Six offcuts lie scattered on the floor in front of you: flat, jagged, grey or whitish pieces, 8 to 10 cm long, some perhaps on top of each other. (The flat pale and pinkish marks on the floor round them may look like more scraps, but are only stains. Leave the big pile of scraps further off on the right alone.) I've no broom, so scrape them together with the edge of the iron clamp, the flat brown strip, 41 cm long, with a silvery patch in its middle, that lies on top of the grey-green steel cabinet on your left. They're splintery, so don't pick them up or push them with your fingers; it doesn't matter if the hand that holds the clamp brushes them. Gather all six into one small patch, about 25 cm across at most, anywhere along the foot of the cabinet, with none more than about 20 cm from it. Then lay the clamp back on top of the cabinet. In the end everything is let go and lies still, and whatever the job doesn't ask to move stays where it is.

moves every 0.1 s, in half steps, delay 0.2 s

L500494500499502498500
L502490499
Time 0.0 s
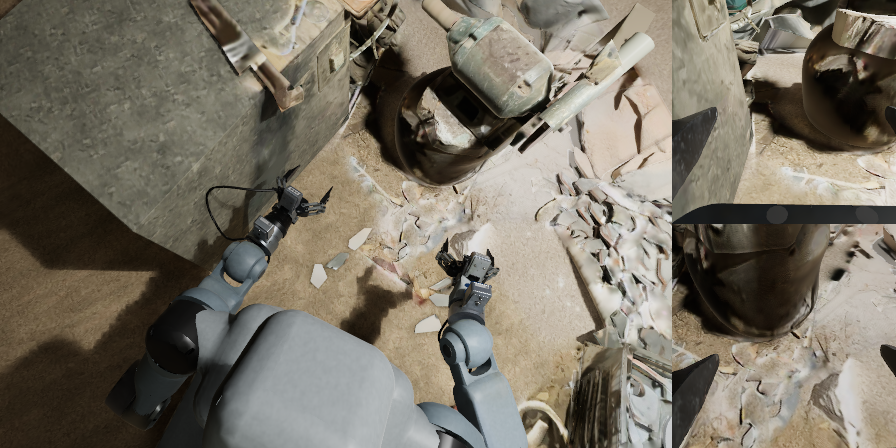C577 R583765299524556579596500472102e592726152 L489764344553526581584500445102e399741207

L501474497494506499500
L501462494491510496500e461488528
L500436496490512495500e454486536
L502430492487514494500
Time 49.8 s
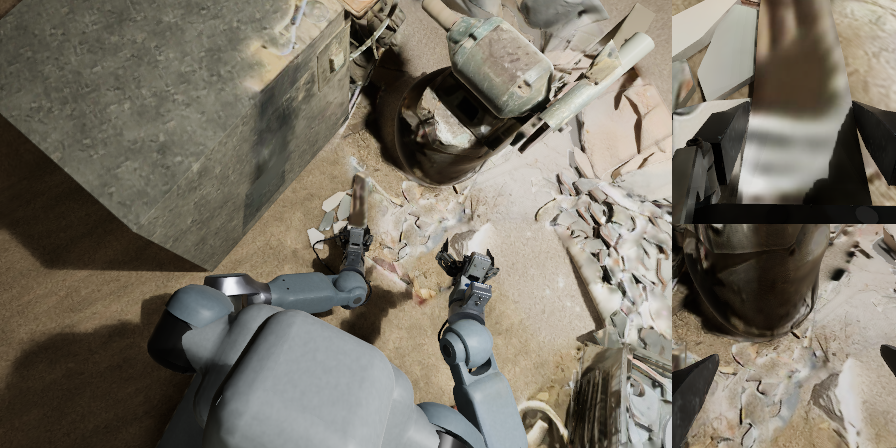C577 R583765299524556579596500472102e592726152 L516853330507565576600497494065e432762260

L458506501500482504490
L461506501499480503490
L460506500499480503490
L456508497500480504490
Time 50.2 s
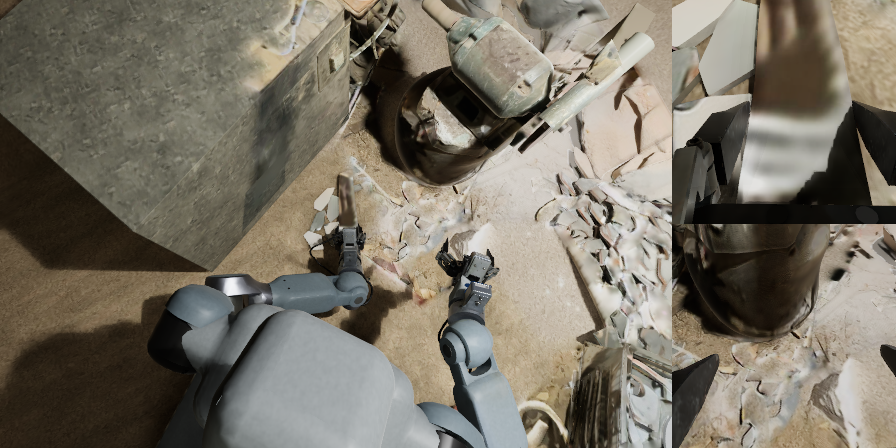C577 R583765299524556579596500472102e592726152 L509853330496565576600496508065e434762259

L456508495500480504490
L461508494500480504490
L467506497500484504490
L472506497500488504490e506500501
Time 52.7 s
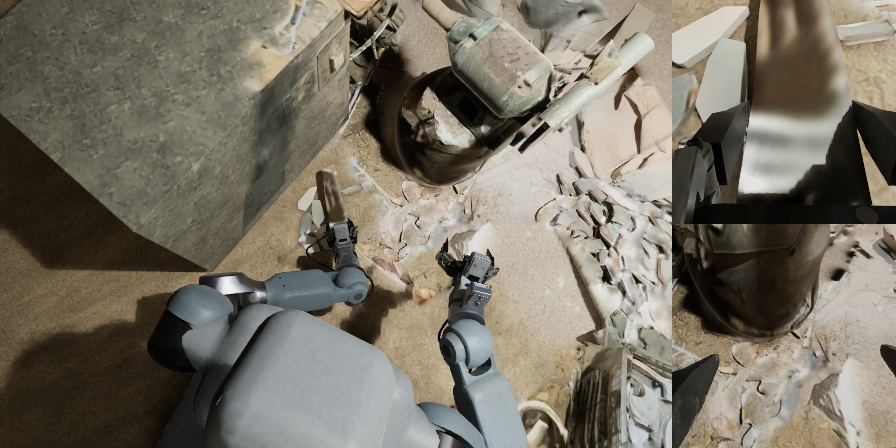C577 R583765299524556579596500472102e592726152 L499846332491564576599497515065e424760260

L425502484498530501490e385458490
L446500487499520503490
L446498487499520503490
L446498482499530498490
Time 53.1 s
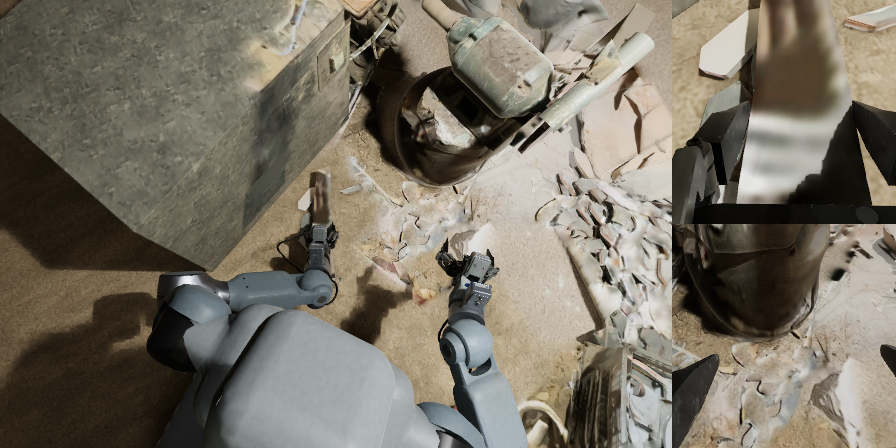C577 R583765299524556579596500472102e592726152 L485847330503565576600499497065e404753261

L447502484498520501490
L438506480500520504490
L445498473500530500490
L449502480501520502490
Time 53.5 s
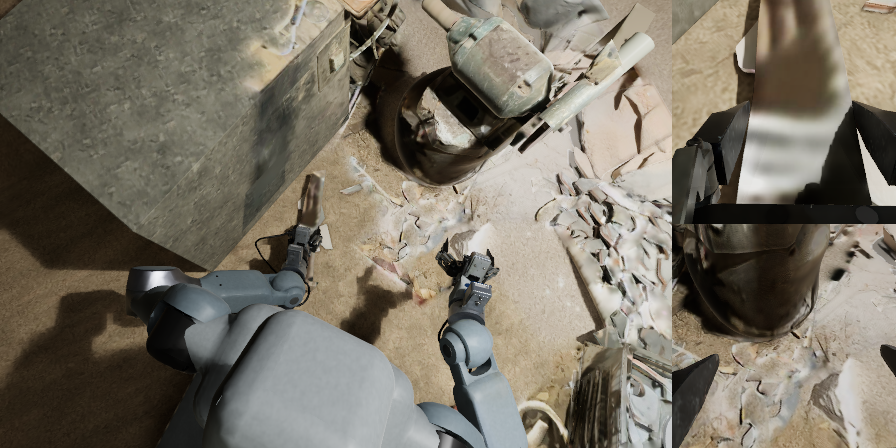C577 R583765299524556579596500472102e592726152 L477846326520565573597497476065e390743263

L441506478499518503490e453456497
L447500470499528498490
L445502481499518503490
L440504481500518504490
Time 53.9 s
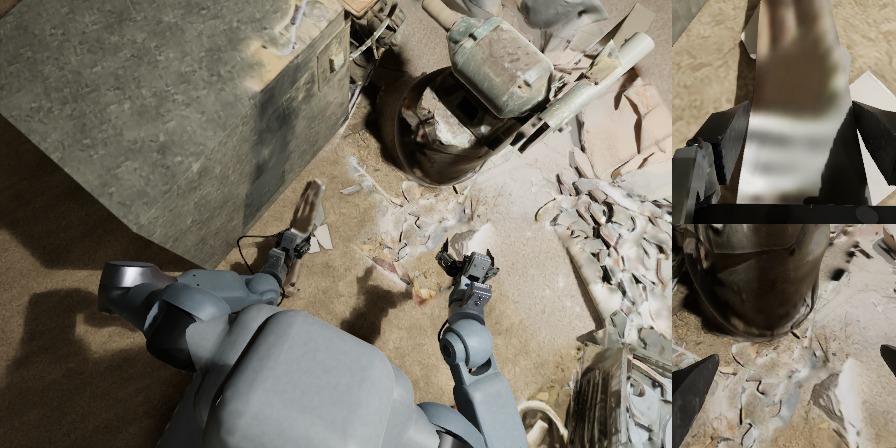C577 R583765299524556579596500472102e592726152 L470846321533565569592495461065e381735265

L450500466500528500490
L448504474500518504490
L443510470500518504490
L448502460500528500490
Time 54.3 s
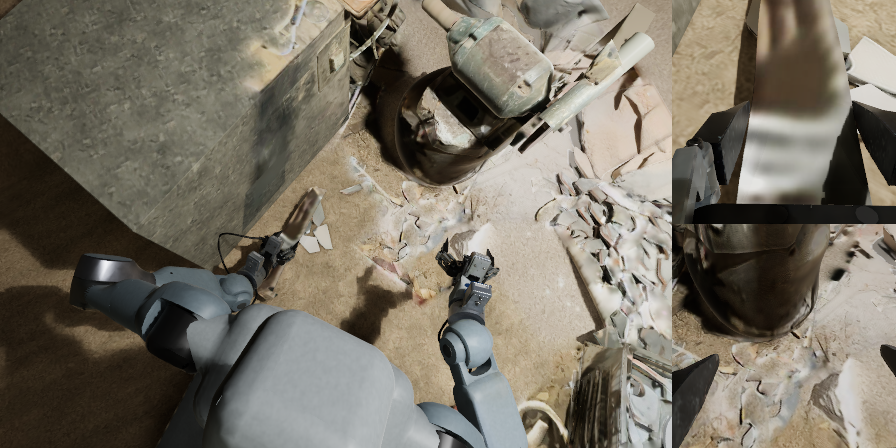C577 R583765299524556579596500472102e592726152 L460846316541565564585497448065e373725267

L447506470499520503490
L439512468499518506490e480470494
L450502458501526502490e479468492
L455502470501518502490
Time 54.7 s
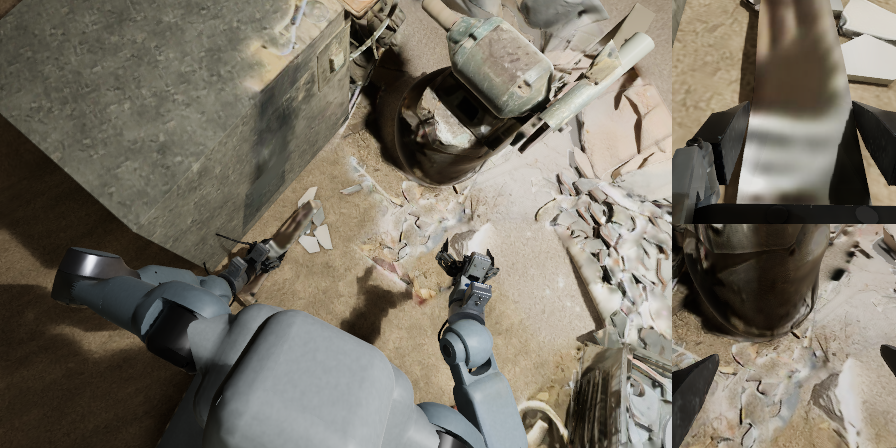C577 R583765299524556579596500472102e592726152 L454846308552565555575496434065e370718268

L446508468500516504490
L452502455501524502490
L456506457499520503490
L451512453499518506490
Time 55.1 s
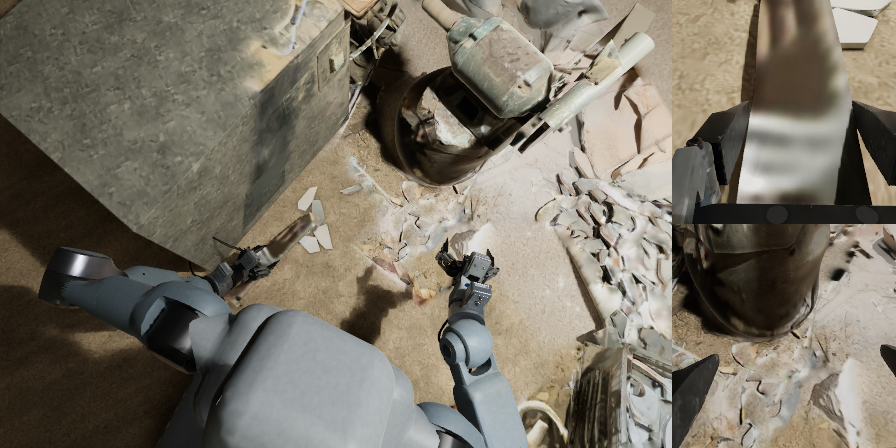C577 R583765299524556579596500472102e592726152 L449845300562564546562496422065e367714267

L457506447501522502490e489486486
L461506449499520503490e488488481
L458512449498516504490
L465508456501516502490
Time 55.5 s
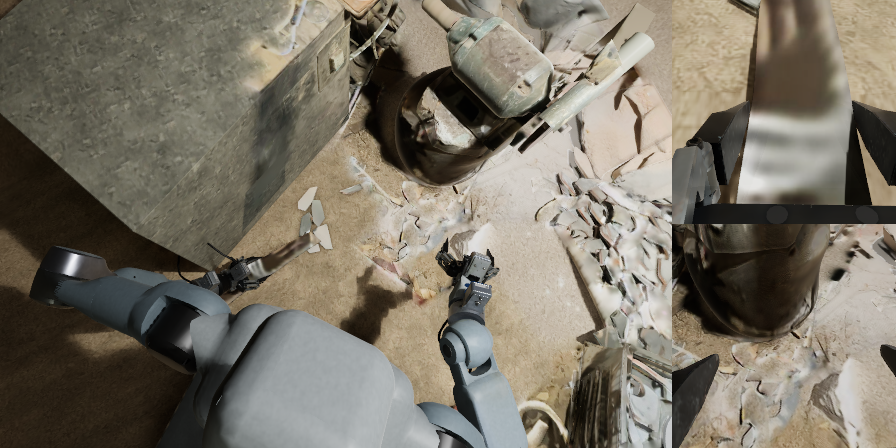C577 R583765299524556579596500472102e592726152 L443847287568565534548496412065e365711266

L469506463501514502490
L472510463499510503490
L477508465499508503490
L481508470499508503490
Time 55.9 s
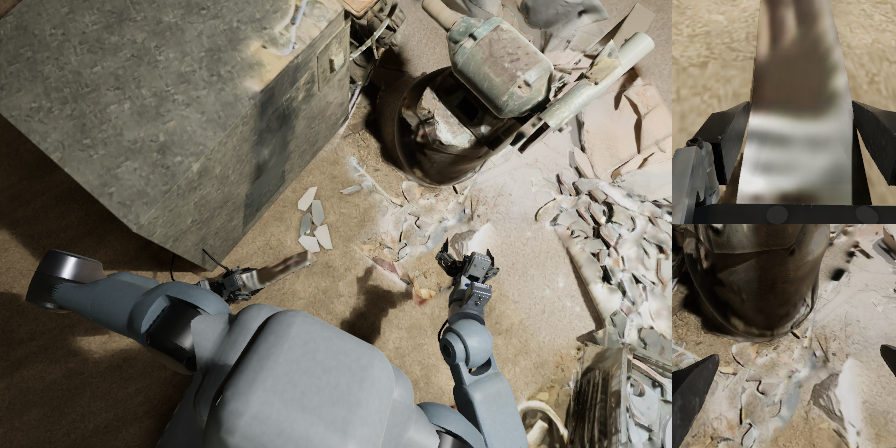C577 R583765299524556579596500472102e592726152 L440847280571564528539497408065e365711265

L481506481e494498480
L483512492e496504474
L483518499
L481520500
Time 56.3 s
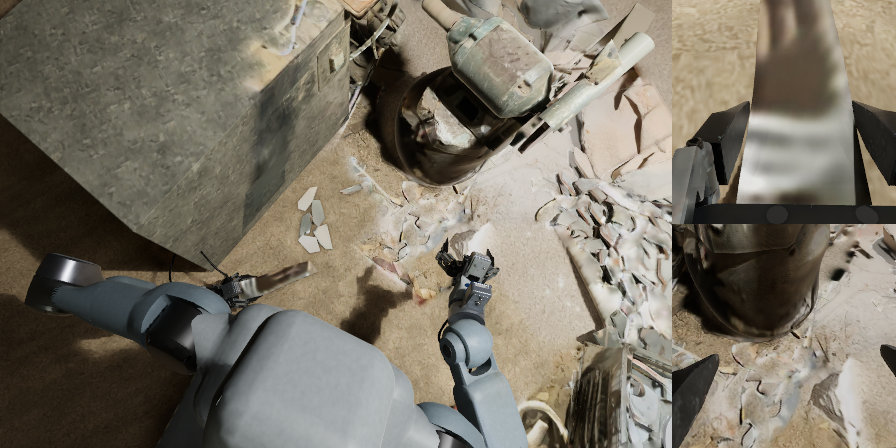C577 R583765299524556579596500472102e592726152 L440849276572564525535497407065e365712262

L483518499
L485512502
L488512503
L487514501e500508478
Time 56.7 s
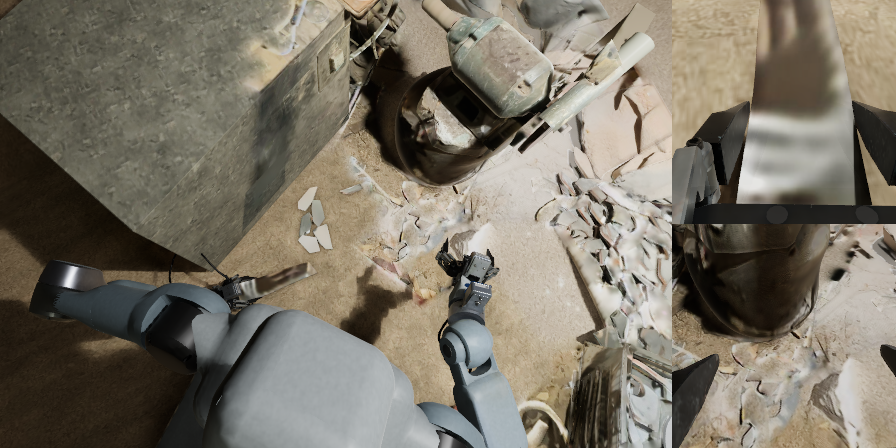C577 R583765299524556579596500472102e592726152 L439851275572565525536497407065e365714260

L487510501e499506477
L482506505
L479506504
L484504501
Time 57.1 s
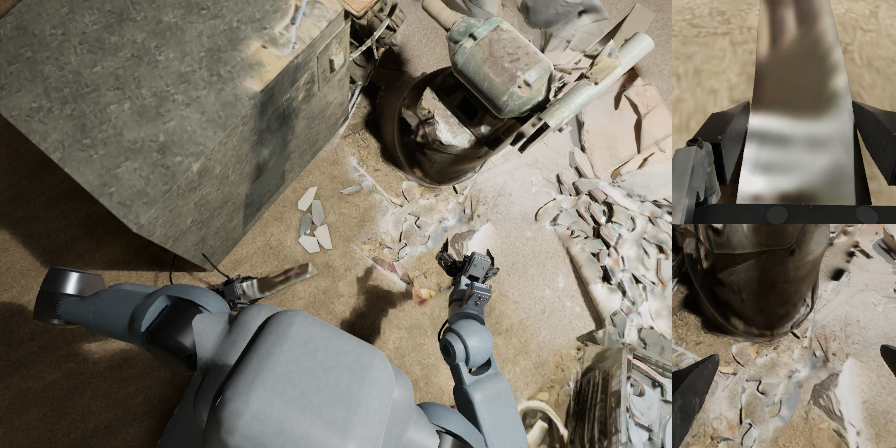C577 R583765299524556579596500472102e592726152 L440853275572565525535497407065e366715258

L485504498
L486502500
L486502500
L486502500
L486502500
L486502500
L488502500
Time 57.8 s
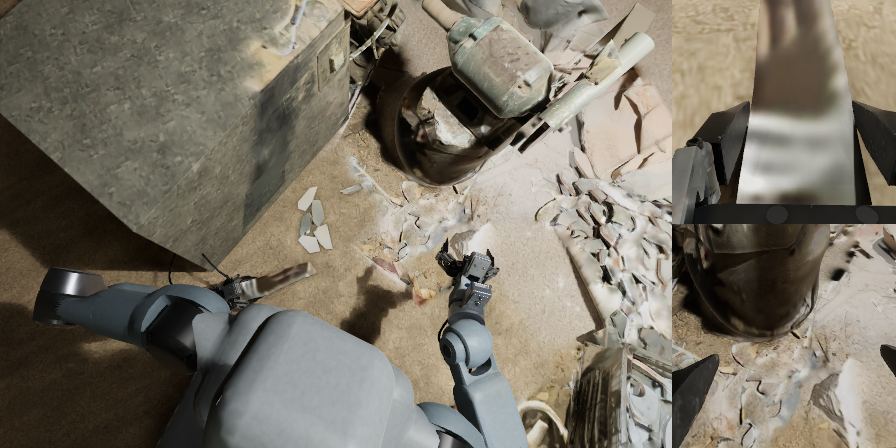C577 R583765299524556579596500472102e592726152 L439853275572565525536497407065e365715257

L492502503
L495500503
hold
hold
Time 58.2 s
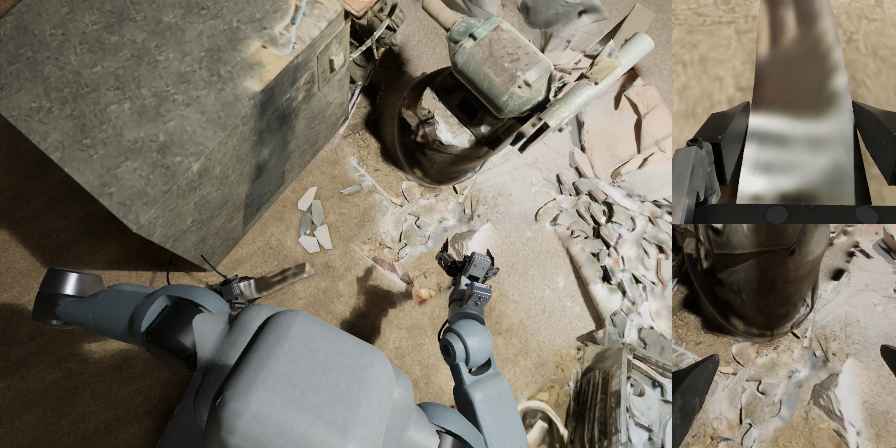C577 R583765299524556579596500472102e592726152 L438853275571565525536497407065e365715257

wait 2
L506502501
L511502502500502500490
L526504507
L538502511
L559498515501502497490
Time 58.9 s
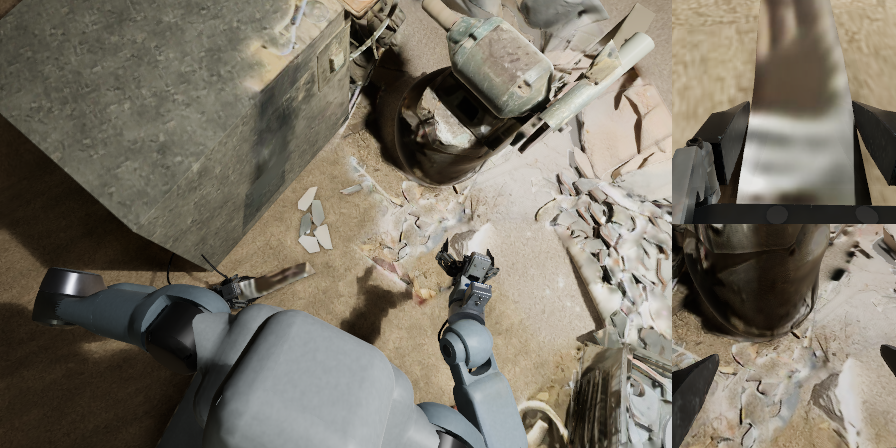C577 R583765299524556579596500472102e592726152 L438854276571566525536497407065e366716257

L570496517e508520486
L574494524e509520485
L574494526501500497490
L570498529
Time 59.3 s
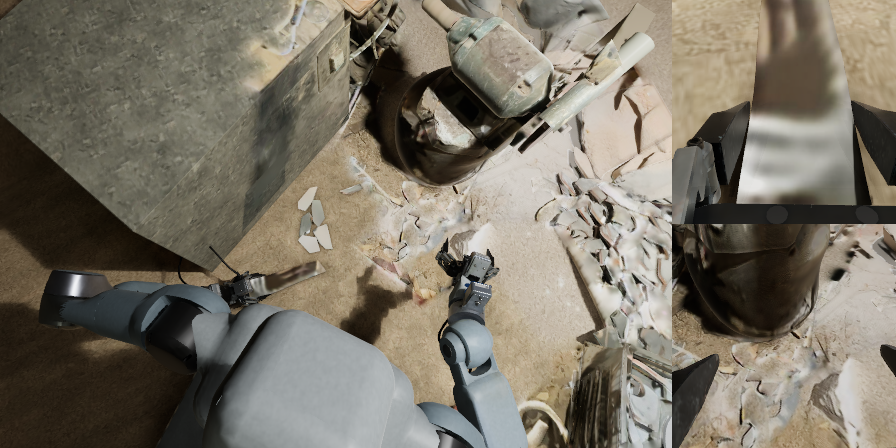C577 R583765299524556579596500472102e592726152 L450854279572565524534497406064e367718257

L573498532
L567500538499496498490
L500500500500500500490
L500500500500500500500
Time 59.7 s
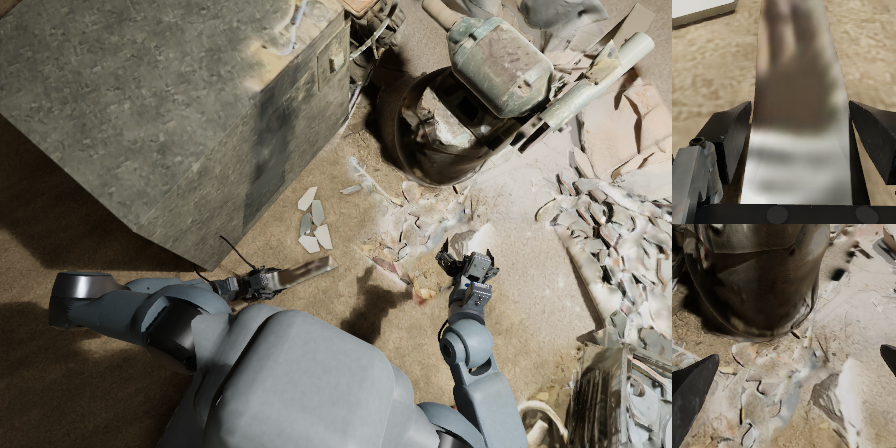C577 R583765299524556579596500472102e592726152 L462852285574563525535497406039e369721257

L476514489497500507516
L499510498498500504520
L497510495498500504515
L494510494
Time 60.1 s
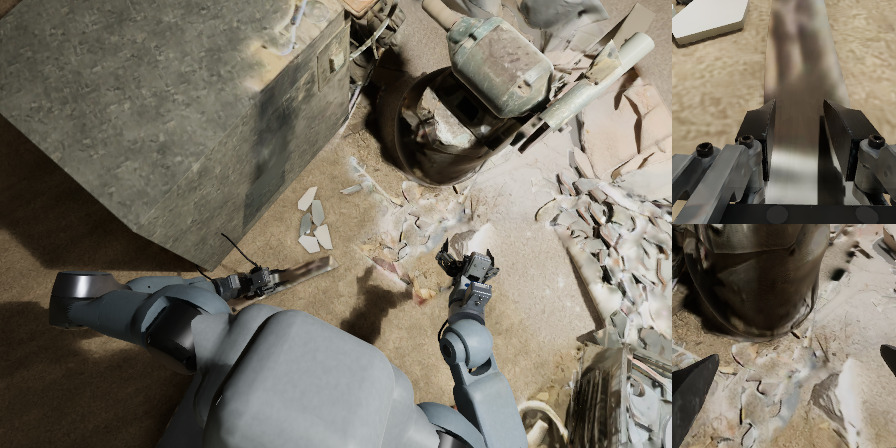C577 R583765299524556579596500472102e592726152 L461851285574563525534497406044e369721257

L492510495
L491510494
L491510494
L491512494
L491512494
L491510494498500504540
L491508494498500504540
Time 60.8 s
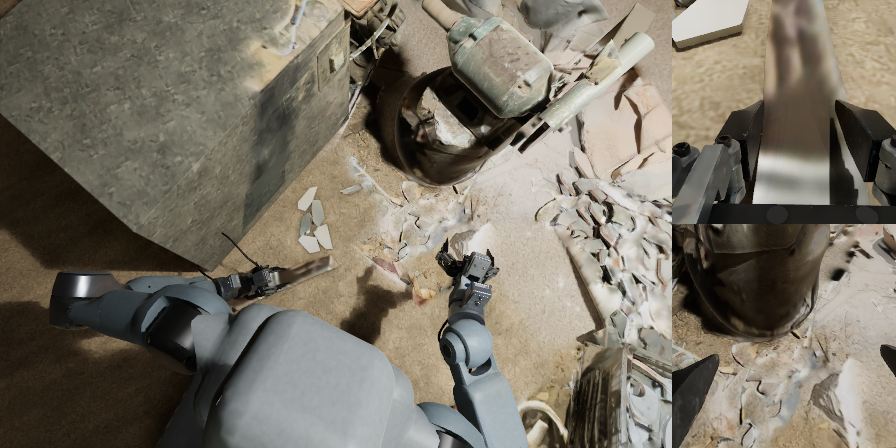C577 R583765299524556579596500472102e592726152 L462851285574563525534497406052e369721257

L482504490500500504529
L476504485502502506511
L474506481500502507500
L482506487
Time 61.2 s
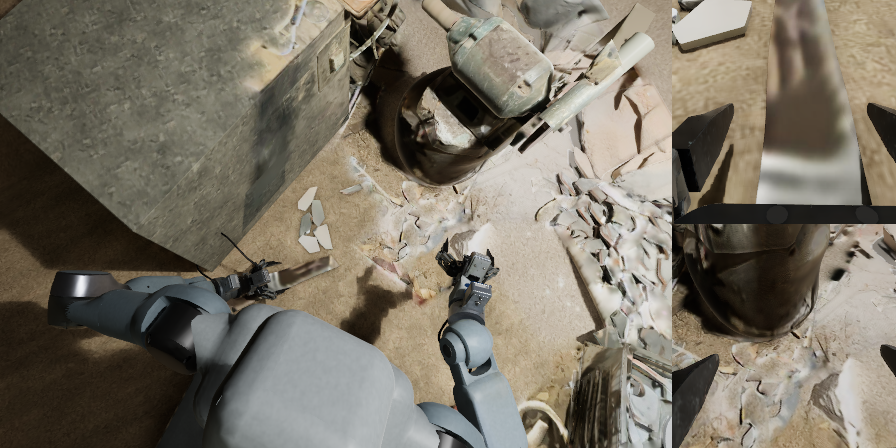C577 R583765299524556579596500472102e592726152 L460850284573563525534498406085e368720257

L483508485499502506500
L481510486500502504500
L478512483500502504500
L475514483500502507500
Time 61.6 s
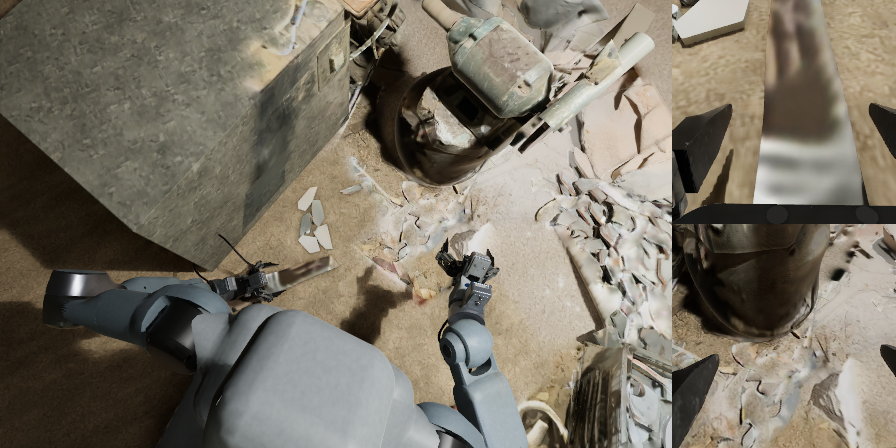C577 R583765299524556579596500472102e592726152 L458849283573563526533499406086e367718257

L477514486498502508500
L485512488499502506500
L491510489
L491512489
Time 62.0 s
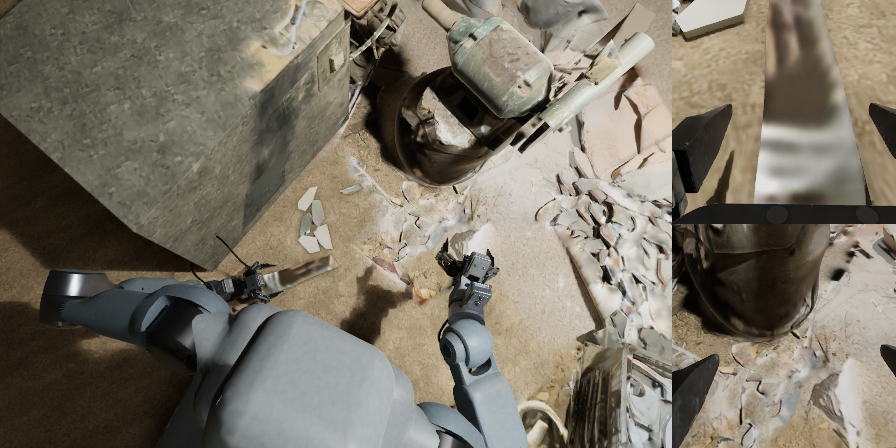C577 R583765299524556579596500472102e592726152 L457849283573564525532501405086e367717257

L491514489
L489514490
L489514490
L489514490
L489514490
L489514490
L491508494
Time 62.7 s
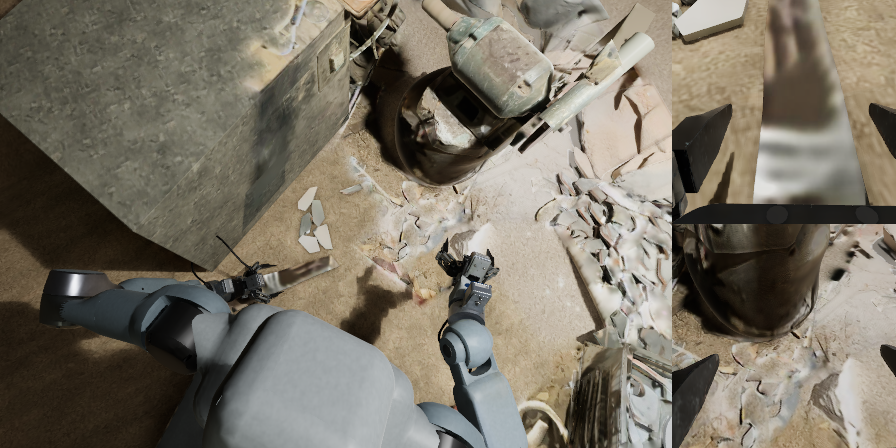C577 R583765299524556579596500472102e592726152 L456850282572564525532501405086e367718257

L495504496
L496504498
L496504498
L498502497
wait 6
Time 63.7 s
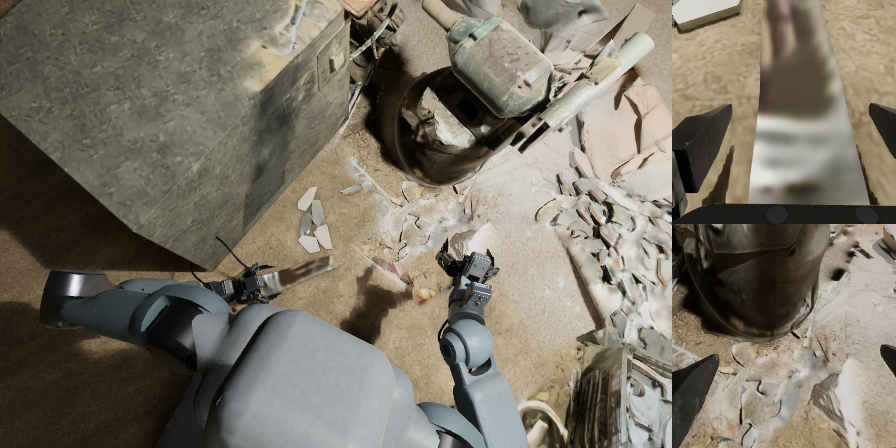C577 R583765299524556579596500472102e592726152 L456851281572565525532501405086e367718257

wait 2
L507506503
L516512506501500497500
L516518506500500496494
L507520507501500497494
L500514507
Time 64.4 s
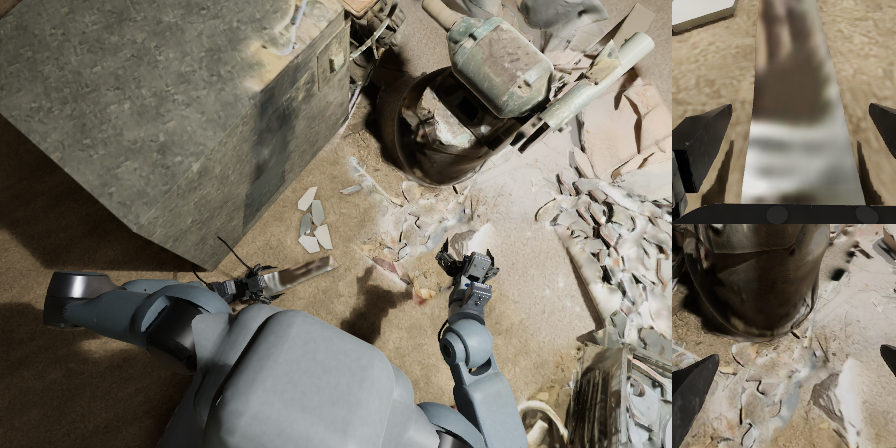C577 R583765299524556579596500472102e592726152 L458853281573564524532500405083e368720256

L498512504
L499512503
L498512501
L497510502
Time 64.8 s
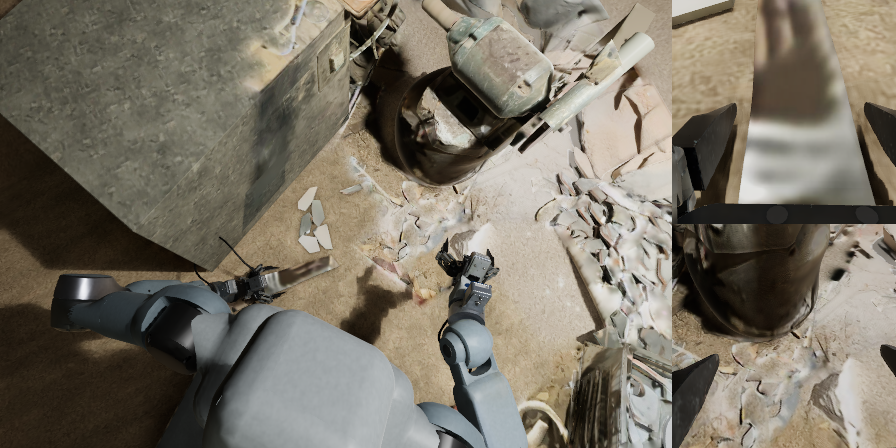C577 R583765299524556579596500472102e592726152 L458855282573564525532500405081e369723255

L494510502499500503500
L493508500
L496504500e499502487
L494504499499500503500e500502486
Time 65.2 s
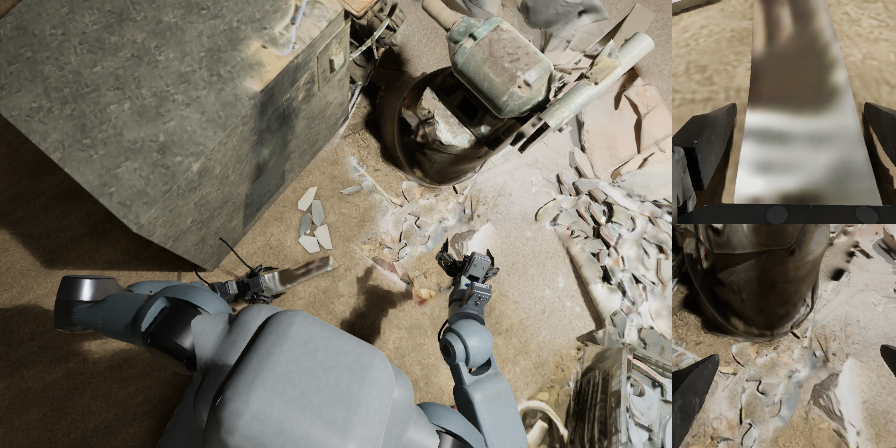C577 R583765299524556579596500472102e592726152 L457857281572565524532500405081e370723255

L492506503
L495502503
L495502503500498500460
L497504502500498500460
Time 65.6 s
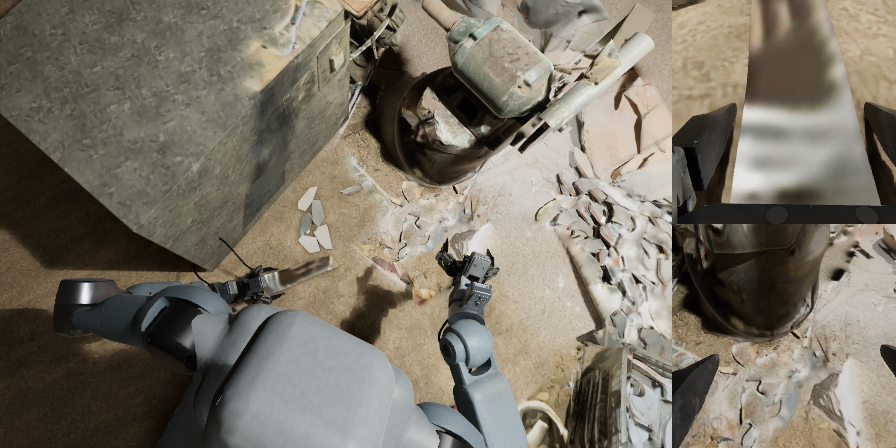C577 R583765299524556579596500472102e592726152 L457857281572565524532500405081e370724253

L497506499500500500460
L496506500499500503460
L494506499499500503460
L494506499499500503460
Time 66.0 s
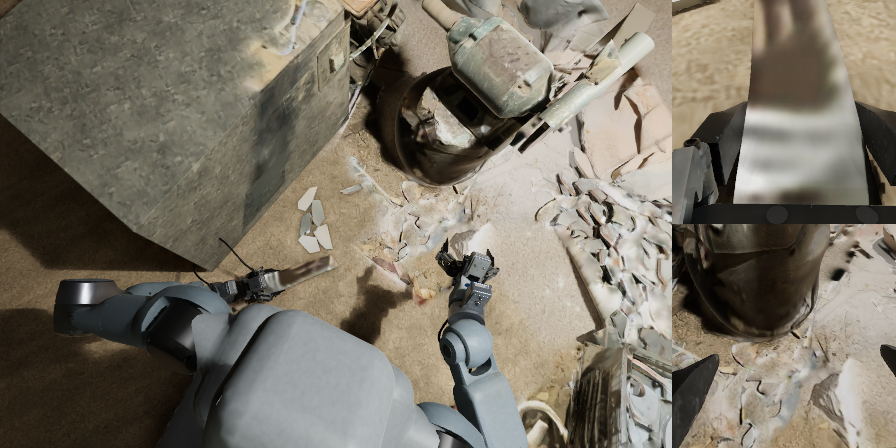C577 R583765299524556579596500472102e592726152 L457856282572565525532500405066e370724253

L496506500
L496506500
L496506500
L496506500
L496506500
L496506500
L496506500
L496506500
L498502501
L501498502500500500490
L505490504501500497490
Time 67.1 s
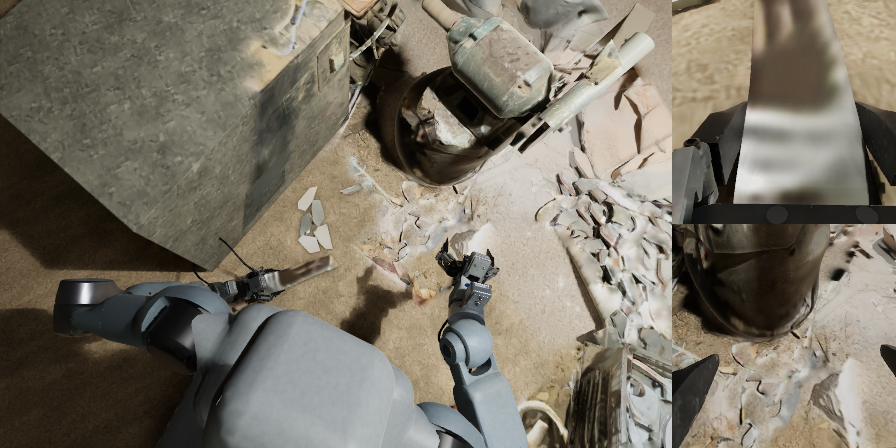C577 R583765299524556579596500472102e592726152 L457856282572565525532500405066e369723253

L509486506
L514480508501500494490
L522472512503500493490
L533468515503500493490
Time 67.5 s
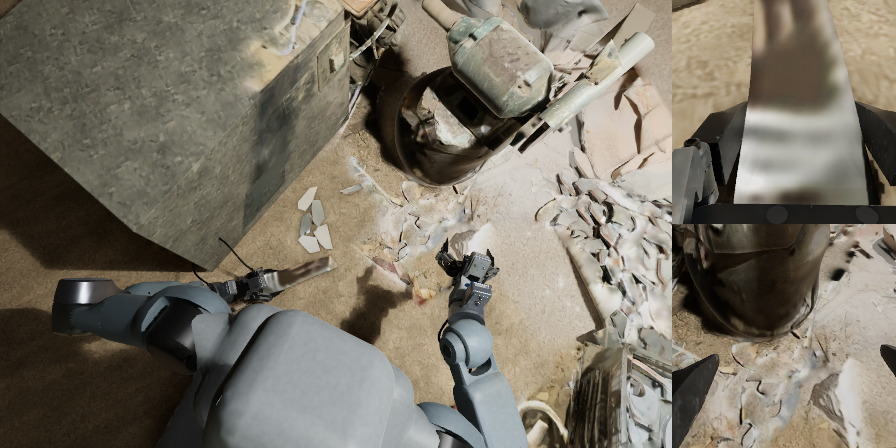C577 R583765299524556579596500472102e592726152 L456856281571566524532500405066e369723254

L543468520503502493490
L557470523502504492490
L565470527500506493490
L570470531500508493490
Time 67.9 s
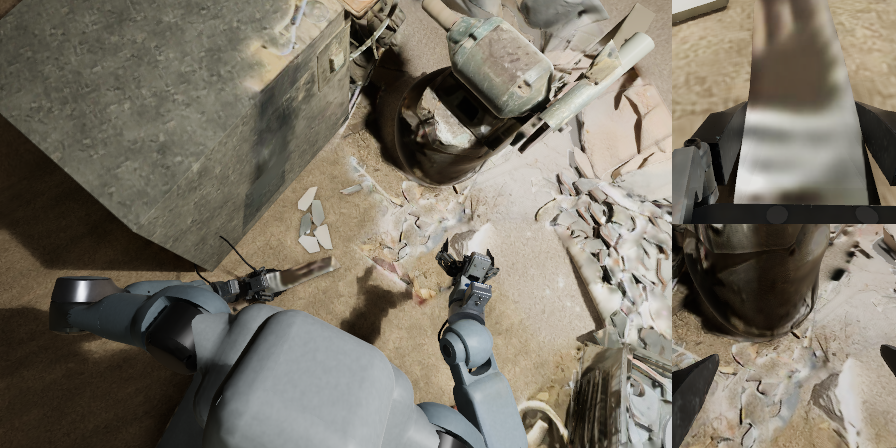C577 R583765299524556579596500472102e592726152 L460854282572566522530499405066e369722255

L573470529502508492490
L569476527503506493490e512520500
L563478521501506494490e512520497
L555476519500504493490
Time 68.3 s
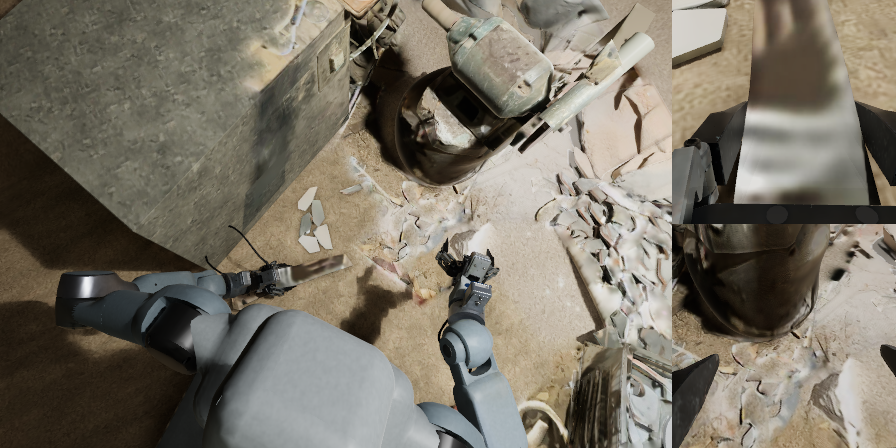C577 R583765299524556579596500472102e592726152 L471852285573566517524498403066e371725257

L548478526503502493490
L543480527503502493490
L541480519503502493490
L537480517503502493490
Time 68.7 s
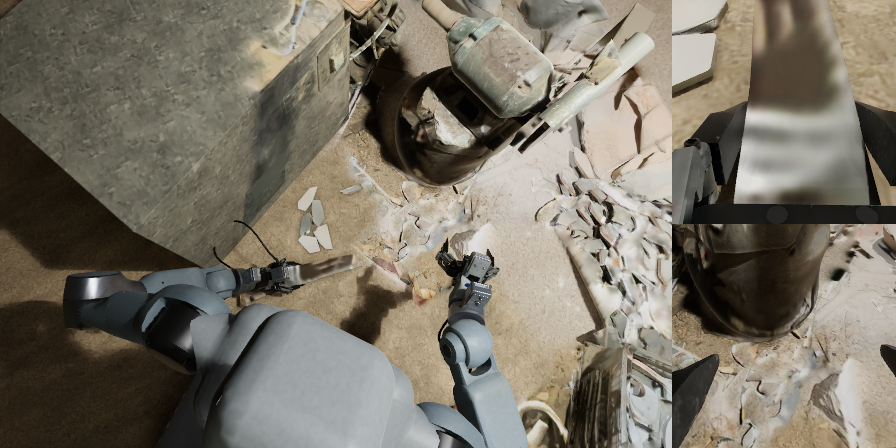C577 R583765299524556579596500472102e592726152 L476852287573566515522498402066e372727257

L536482515501502494490
L532480513500502493490
L532482513502502492490
L533486515503502493490
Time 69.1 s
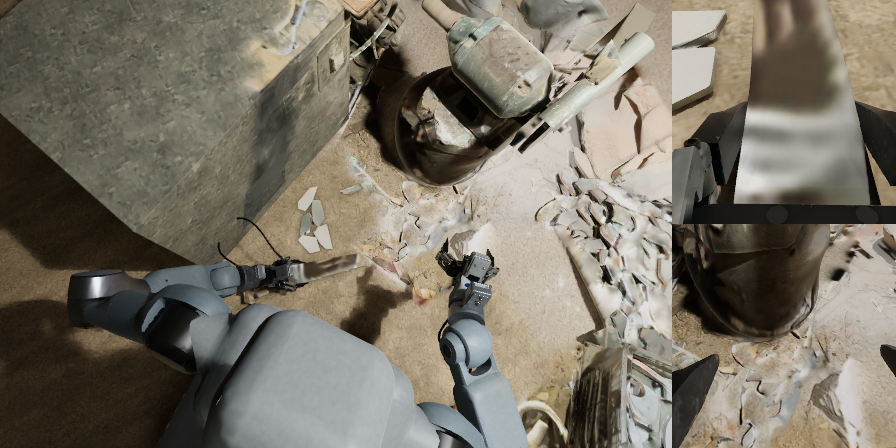C577 R583765299524556579596500472102e592726152 L479852287574566514521497402066e374728257

L527486513503500493490
L520484513
L516486511
L516484511
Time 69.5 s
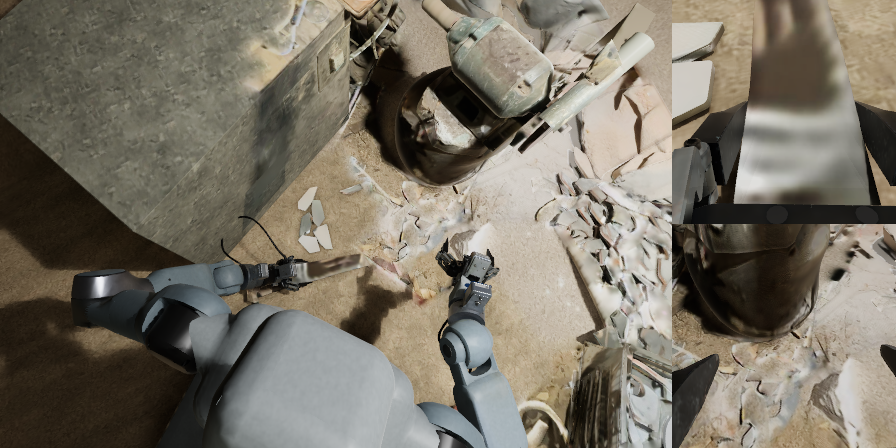C577 R583765299524556579596500472102e592726152 L480852288574566513520498402066e375730258

L516484511
L516482511
L516482511
L518484510
L522488512501500494490
L525494513503500493490
L523492514503500493490
L516492511503500493490
L515494512501500494490
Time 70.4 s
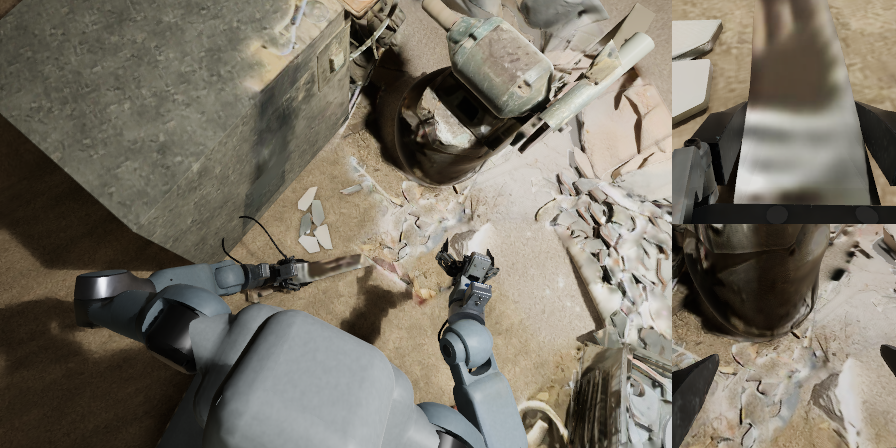C577 R583765299524556579596500472102e592726152 L481854288574566513520498402066e375731257

L514494510
L513492509
L511492510502498496490
L512492507
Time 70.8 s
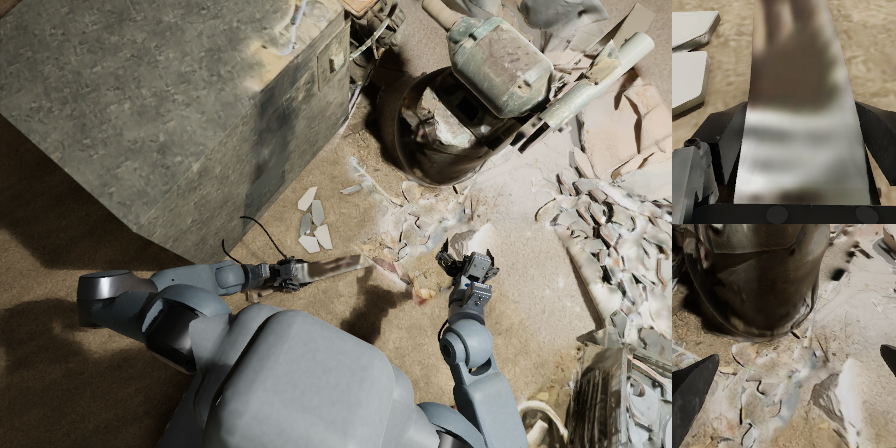C577 R583765299524556579596500472102e592726152 L480855288574566513520497402066e376732257

L513488506
L515486505
L516486506
L516486506
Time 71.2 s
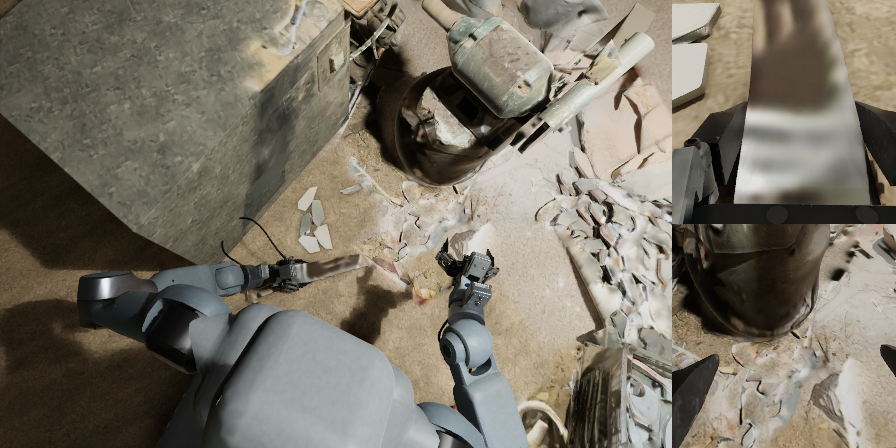C577 R583765299524556579596500472102e592726152 L480856288574566514520498402066e376732257

L514486508
L515486509
L517486508
L516486506
L518482513
L518478517500498493490
L519480530500494493490
L522480543503490493490
L526482559504486495490
L526482567504484495490
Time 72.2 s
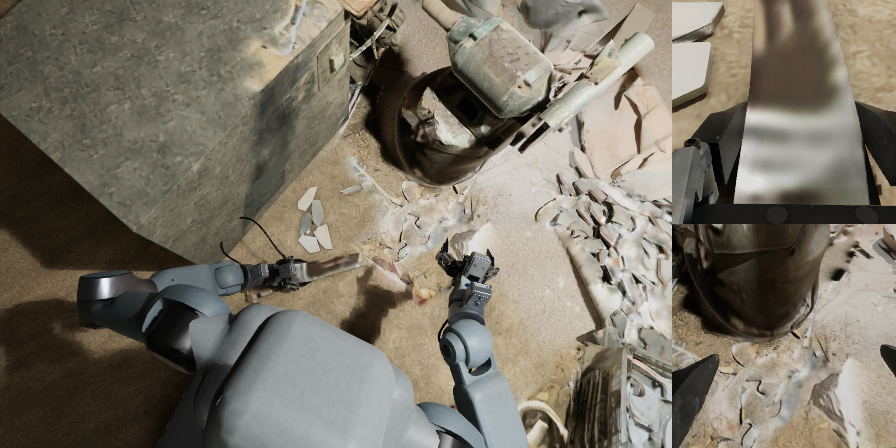C577 R583765299524556579596500472102e592726152 L480856291573566516524497403066e377732257

L529480572503484493490
L526480574503482493490
L526480574504482495490
L527480573504484495490
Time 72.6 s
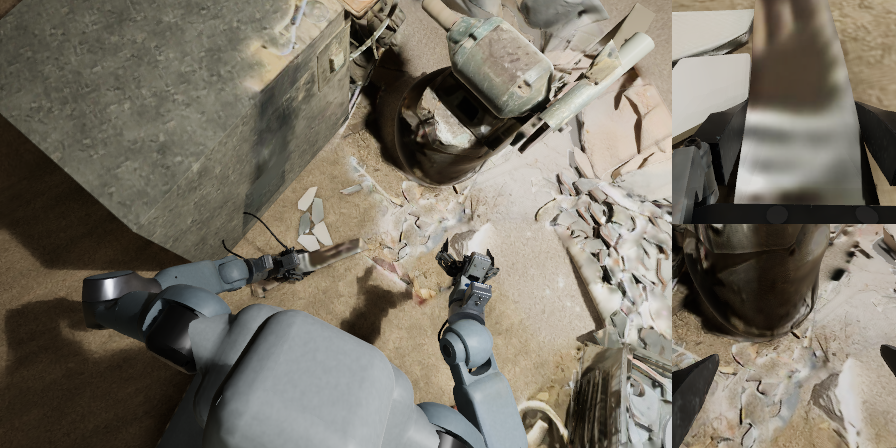C577 R583765299524556579596500472102e592726152 L482856300571566523534497406066e378734257

L532480572503484493490
L531478575505482492490
L533478574506482494490
L532478569504482495490
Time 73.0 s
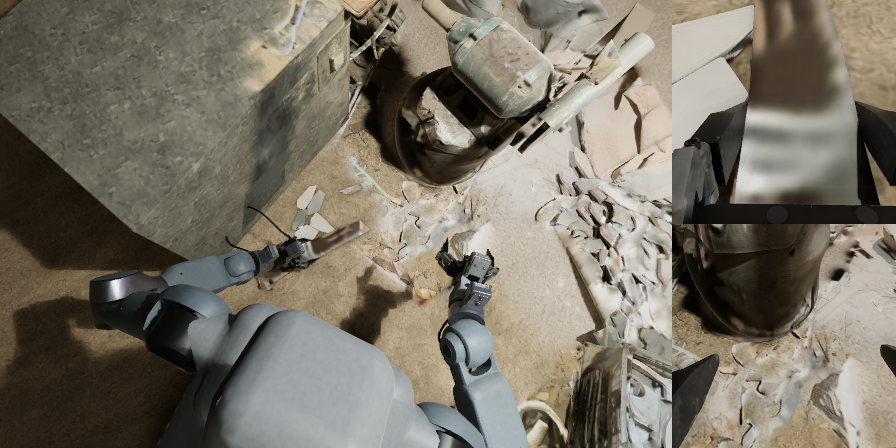C577 R583765299524556579596500472102e592726152 L485856312568566532546497411066e382738257

L528478551503490493490
L528476548504492495490
L528480548504490495490
L531476549505488492490e519518493
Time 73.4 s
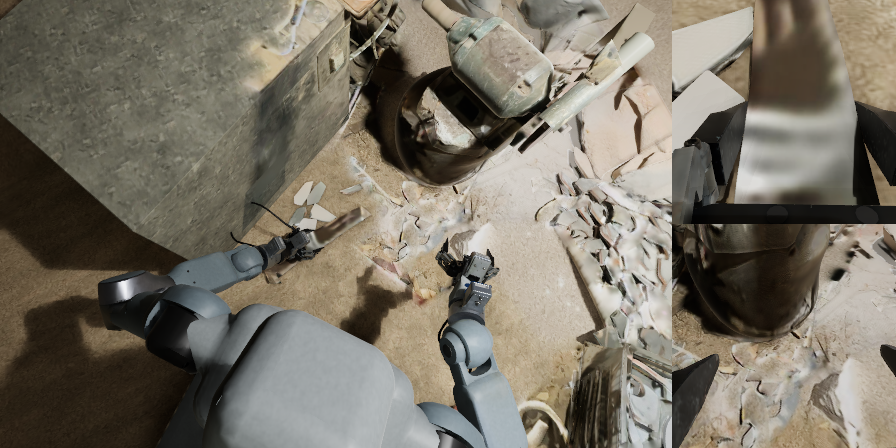C577 R583765299524556579596500472102e592726152 L487856318565567537552497415066e385741256

L527476542506492494490
L521478536504494495490
L520480532504494495490
L525476536504494495490
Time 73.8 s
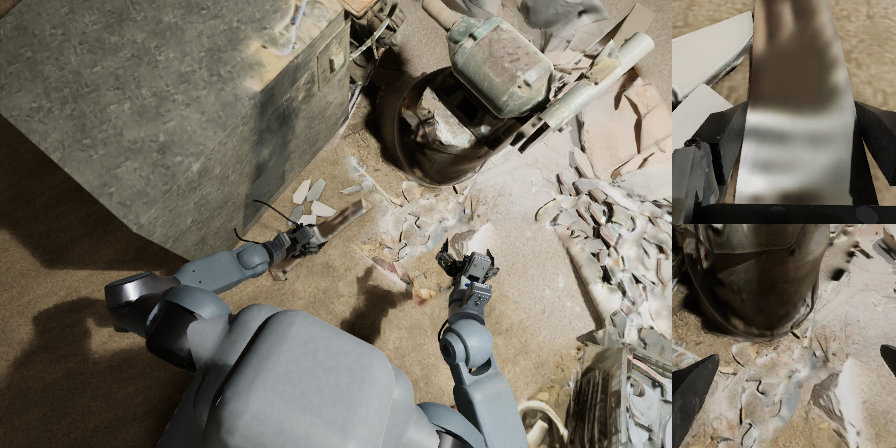C577 R583765299524556579596500472102e592726152 L489856322563566540556497417066e387743256

L526476538504494495490
L523474535505494492490
L522474531505496492490
L521476529506496494490
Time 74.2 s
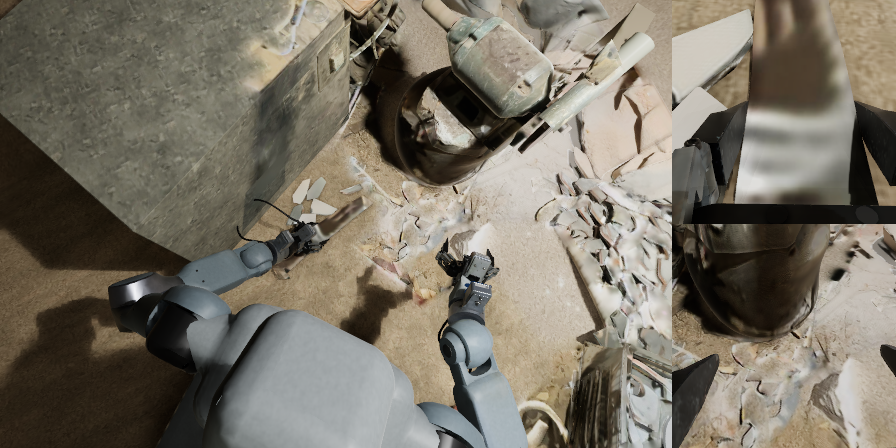C577 R583765299524556579596500472102e592726152 L491856324562566542558497419066e388744255

L520478528504496495490
L518478524504498495490
L515476524506498494490
L515476524506498494490
